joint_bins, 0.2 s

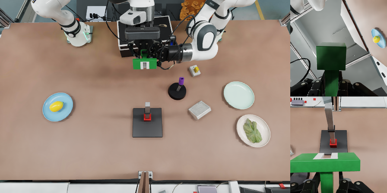R joints 53 12 5 -97 -30 123 70, 450 8 373, 49 1 -87, 1 -100 0, 39. L joints -1 6 -37 -137 -124 115 -90, 396 7 349, 9 -100 4, 50 0 -87, 25. Camera 820 19 943, -33 -1 -94, 0 100 -1

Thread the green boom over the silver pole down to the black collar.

130 120 129 128 130 120 126 111 128 134 130 130 130 128 132 1
